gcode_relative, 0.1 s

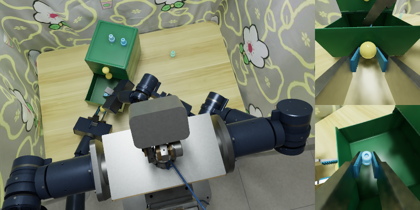R 365 191 72, 39 53 -75, 74 -67 -9, 18. L 306 226 40, 81 -40 -43, -45 -89 -1, 31. Camera -36 22 1227, 25 -5 -97, -21 -98 0

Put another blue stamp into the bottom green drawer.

T1 G91 G1 X7.6 Y-0.9 Z-7.2 A-1.0 B-0.7 C-0.9 S0.0
T2 G91 G1 X0.0 Y0.0 Z0.0 A0.0 B0.0 C0.0 S0.0
